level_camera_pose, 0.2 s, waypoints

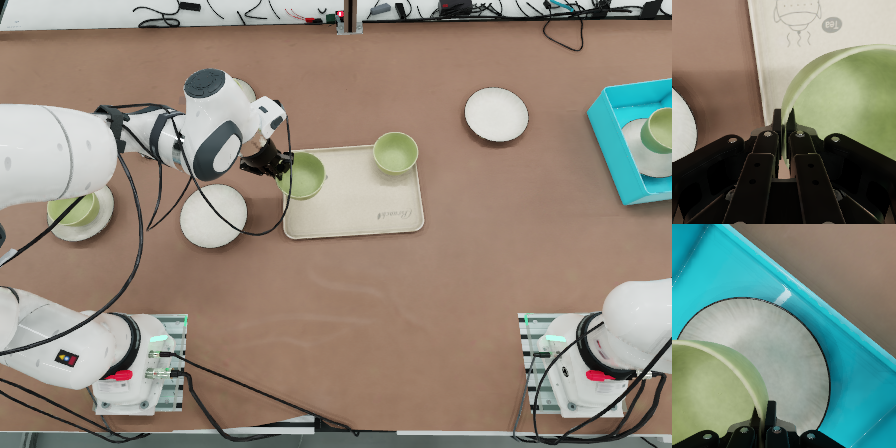R 883 929 525, -16 97 17, 69 23 -68, 6. L -162 880 424, 18 98 0, 98 -18 -1, 6. Camera 1038, -2 95 32, 100 2 0
R721732381484597517569523432006 L459720356518598500598482499006

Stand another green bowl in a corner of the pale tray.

R722727380487598514569519430000 L470720359519598500598481500000
